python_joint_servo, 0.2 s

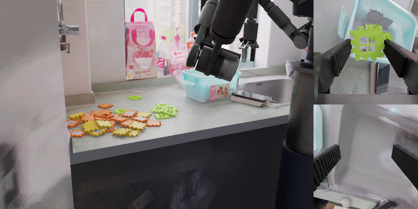R joints -57 64 90 -102 34 134 12, 466 -414 138, -1 4 -100, -4 -100 -4, 75. L joints -121 -108 148 -100 -15 100 -70, 486 -59 181, 28 -41 -87, -6 -91 41, 53. Camera -306 1113 409, 65 -71 -29, -74 -67 0
right.servo_j([-0.992, 1.113, 1.565, -1.781, 0.595, 2.338, 0.210])
right.gripper.move(0.075)
left.servo_j([-2.120, -1.879, 2.591, -1.745, -0.254, 1.746, -1.224])
left.gripper.move(0.053)

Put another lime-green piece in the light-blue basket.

left.servo_j([-2.206, -1.864, 2.579, -1.686, -0.411, 1.616, -1.170])
left.gripper.move(0.038)
